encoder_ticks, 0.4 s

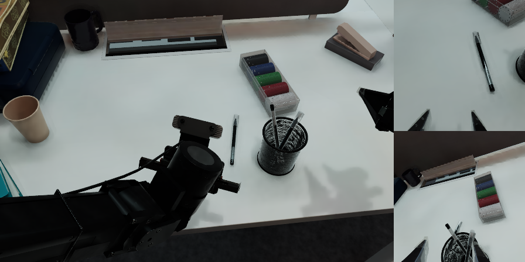R joints -10 37 40 -22 -28 16, 274 -270 260, 90 31 -30, 17 -89 -43, 37. L joints -58 90 47 7 -31 -16, 298 -7 106, 79 -31 -53, -39 -92 -6, 32. Camera -31 35 605, 61 -8 -79, -12 -99 0
1930,2465,2498,1799,1730,2231,37,1385,3077,2588,2131,1690,1862,32

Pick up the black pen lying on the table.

1926,2505,2557,1768,1681,2252,36,1373,3171,2674,2116,1727,1853,32
